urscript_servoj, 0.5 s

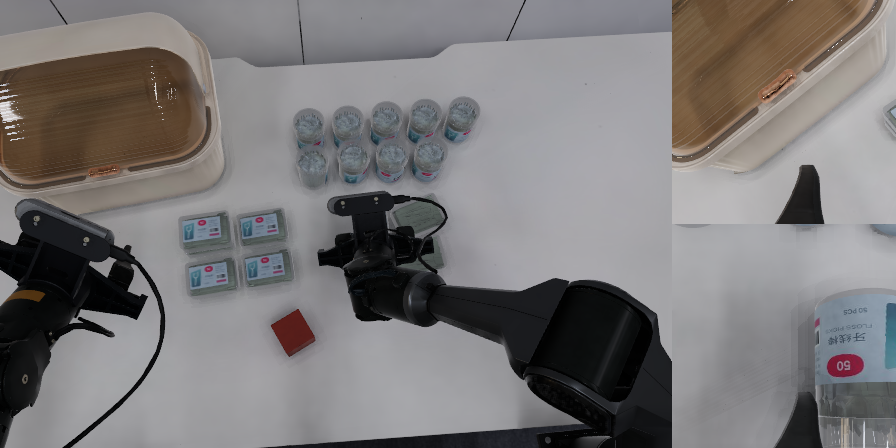R joints 52 121 -67 -58 41 96, 345 -59 55, 54 -13 -83, -2 -99 15, 64. L joints -3 59 -37 -1 25 32, 300 293 259, 73 -3 -68, -39 -84 -37, 65. Camera 85 28 845, 34 -3 -94, -9 -100 0
servoj([0.9013, 2.1137, -1.1675, -1.0176, 0.7192, 1.6692]) # right
rq_move(90) # right
servoj([-0.0514, 1.0228, -0.6498, -0.0134, 0.4379, 0.5504]) # left
rq_move(88) # left

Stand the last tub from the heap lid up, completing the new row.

servoj([0.8768, 2.1780, -1.1903, -1.0933, 0.6722, 1.7389]) # right
rq_move(86) # left
